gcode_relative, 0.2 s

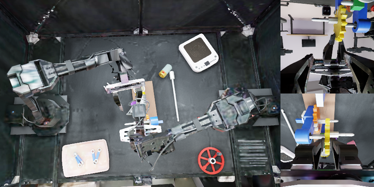R -87 20 188, 39 -2 -92, -6 100 -4, 10. L -10 60 228, -88 -14 -45, 18 -98 -5, 54. Camera -158 24 1053, 23 -1 -97, -4 -100 0

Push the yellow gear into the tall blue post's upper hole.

T1 G91 G1 X0.0 Y-6.0 Z-1.2 A0.0 B0.0 C0.0 S0.0
T2 G91 G1 X0.0 Y0.0 Z0.0 A0.0 B0.0 C0.0 S54.7
